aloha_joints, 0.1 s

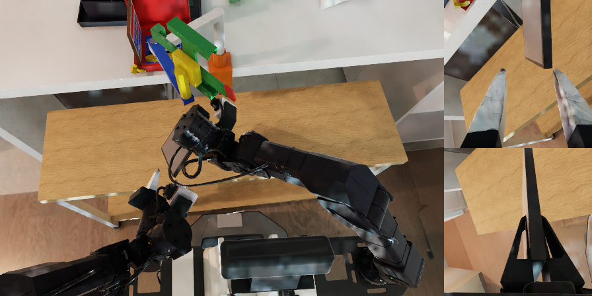R joints 59 129 -105 26 -12 81, 305 107 40, 52 42 -74, -26 -75 -61, 9. L joints -67 85 -16 -23 51 1, 209 166 46, 92 -11 -38, -33 -73 -60, 42. Camera 6 55 705, 38 -3 -93, -6 -100 0
[-1.161, 1.476, -0.285, -0.408, 0.890, 0.024, 0.42, 1.025, 2.260, -1.825, 0.447, -0.202, 1.417, 0.09]

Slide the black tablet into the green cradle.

[-1.107, 1.326, -0.348, -0.327, 0.779, 0.077, 0.43, 1.023, 2.118, -1.605, 0.294, -0.211, 1.303, 0.00]
